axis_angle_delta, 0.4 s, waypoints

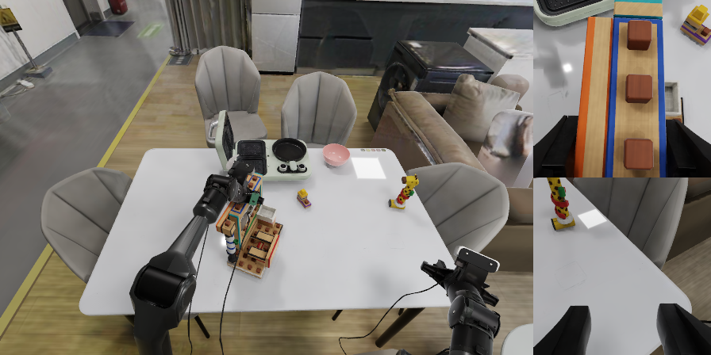R 202 -431 227, 66 -49 -57, -58 -81 2, 43. L 467 117 219, 54 -23 -81, -39 -92 0, 47. Camera -74 79 875, 69 -4 -73, -3 -100 2

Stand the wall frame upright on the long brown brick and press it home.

right position: 0.0 0.0 0.0; rotation: 0.44 0.52 0.73 0.8; gripper: 4.3
left position: -1.2 0.6 -2.6; rotation: 0.33 0.94 0.01 3.3; gripper: 3.3
